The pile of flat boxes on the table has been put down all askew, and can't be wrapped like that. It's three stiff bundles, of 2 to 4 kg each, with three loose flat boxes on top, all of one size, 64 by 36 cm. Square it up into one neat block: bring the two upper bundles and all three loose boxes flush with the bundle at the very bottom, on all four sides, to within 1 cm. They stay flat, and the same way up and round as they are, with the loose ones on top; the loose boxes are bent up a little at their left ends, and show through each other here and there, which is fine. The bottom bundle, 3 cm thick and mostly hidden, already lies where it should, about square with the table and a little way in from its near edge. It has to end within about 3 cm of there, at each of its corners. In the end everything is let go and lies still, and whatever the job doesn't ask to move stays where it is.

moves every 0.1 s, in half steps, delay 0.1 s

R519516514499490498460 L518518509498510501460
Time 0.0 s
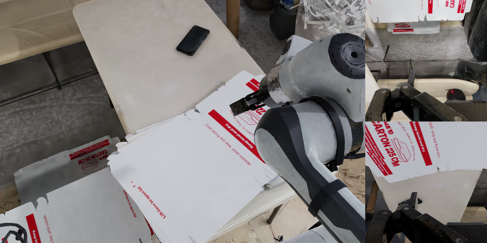C557 R540660366482589543410503456087e588614225 L389657293476587543410497456087e464616163

R538534528498480493460 L534534518496522501460
R549546539496476493460 L547546524496526499460
R545542538496476493460 L543542523496524499460
R542538533496476493460 L539540522494524500460
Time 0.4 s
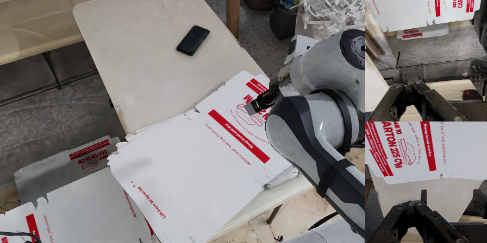C557 R549669372480591537419506441049e589609231 L398665297484589542404495473050e459615162

R546538534498476493460 L541540524494524500460
R544540536498476493467 L541540524496524501465
R544540536496474493477 L541542523496526501476
R543538538496474493488 L541542523496526499485
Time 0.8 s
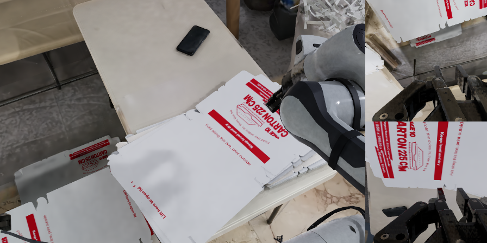C557 R557676378479592532430509429013e591603240 L406672301489591541401493489016e454613163

R545538538496476493500 L541542524496524499495
R546540536498476493500 L541540524496524501500
R546540536496476493500 L541542523494524500500
R546540536496476493500 L541542523494524500500
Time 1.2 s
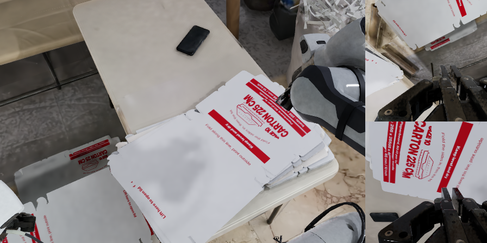C557 R567685385479594526445510417010e592597253 L414681306496592539401493507010e446608166

R545540538496476493500 L543542525496526499500
R546540536498476493500 L543540525496524499500
R546540536497476495500 L541540523494524498500
R544538536495476494500 L541540524494524500500
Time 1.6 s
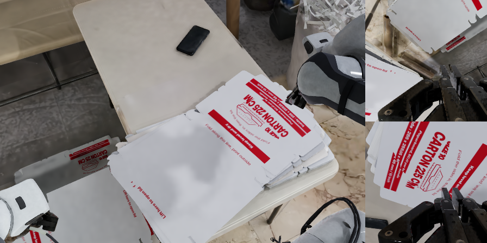C557 R578694393481596519463511408010e592593268 L424691311503594534404493528010e438602175

R543538538496476493500 L541540524496524501500
R543540538496476493500 L541542524496524501500
R544542536498476493500 L541542523494524500500
R548540537498476493500 L541540524494524498500
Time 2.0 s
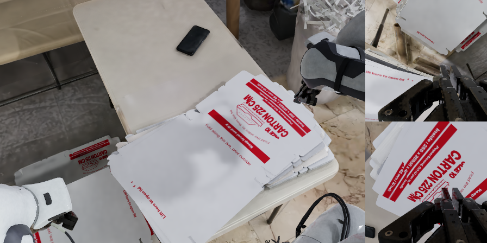C557 R586702399483598514479510403010e588591281 L432699314507595530410494543010e433596185

R546540536496478493500 L541538524494526498500
R545540538496478493500 L541540524496526499500
R539536530495480494500 L541542524496524501500
R526522524499486496500 L525524516498512499500
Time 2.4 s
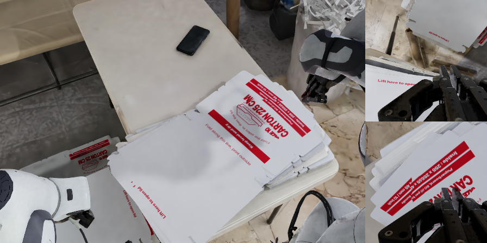C557 R595710405486599508495508400010e574591299 L440707319512596524420495560010e429591198

R531524530500482494500 L525524516496514499500
R539536530497478495500 L531528515496520501500
R553542532495476496500 L545546524492524500500
R541538539497476495500 L542546529494524500500
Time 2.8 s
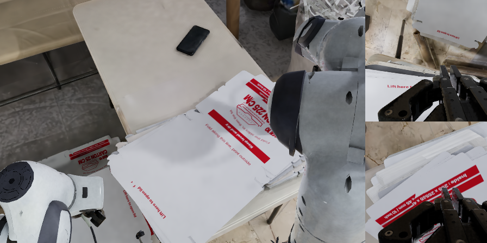C557 R604718412491599505513506401010e555597318 L448715323515597518430498572010e430589212

R539538538498476493500 L537542523494524498500
R527526521497486495500 L521522513498514499500
R522524519499490498500 L519524512498512499500
R518524518499486498500 L516526511498514499500
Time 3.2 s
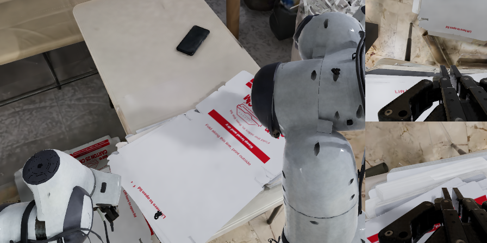C557 R610723417494600502525504403010e553604329 L453720325517598514440499580010e433588225

R528534519497486495500 L521534513496514501500
R515522513499492498500e522510519 L513520512498508501500
R503514511500494500500e526500505 L507514506498508499500
R509512505500492500500 L502516501499508498500
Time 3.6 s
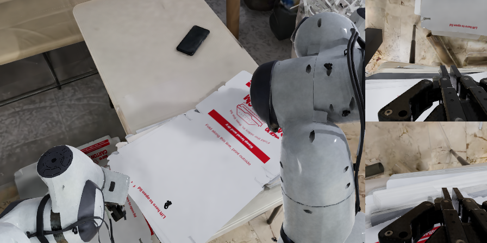C557 R612728419496600501531502405010e554607333 L456724327517598511445500584010e436588231

R512520503499492498500 L506520502498508499500
R504520507499494496500 L507516506499506502500
R502516507499496498500e517502505 L505512506500504500500
R507512504500496500500e525498501 L503512503498504499500
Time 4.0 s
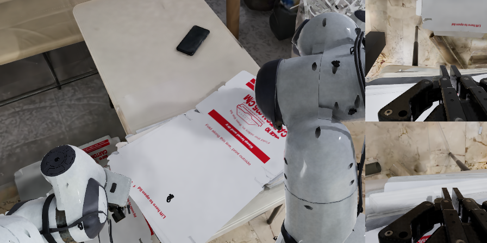C557 R614732420498600499536500407010e557608334 L457728327518598509449501586010e439588234

R510510503500496500500 L503514503498506499500
R505510504501494498500 L503514503
R499510504 L501508502
R501506502e508500500
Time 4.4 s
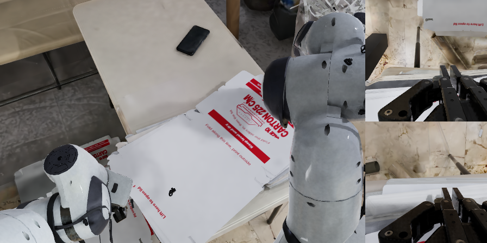C557 R615734421498600500539500408010e559608335 L457730328518598508451502587010e440589236

Re511496497
hold
hold
hold
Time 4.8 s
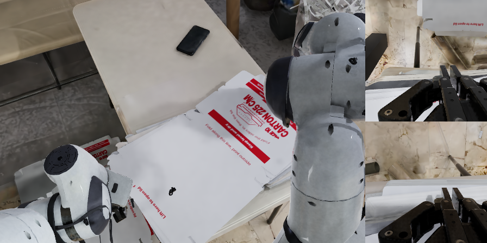C557 R615733421498600500539500408010e560608335 L457730328518598508451502587010e440589237

hold
hold
R502516501 L502526501
R501532502 L504550499
R502540507 L504566501
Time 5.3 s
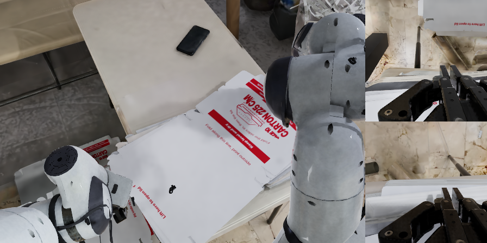C557 R615736420499600499539500408010e561609336 L457735327518598507451503587010e443590240

R502534509e523512515 L507560504
R500522508e529504507 L511550514
R503518503 L512548522
R501512502 L516528530
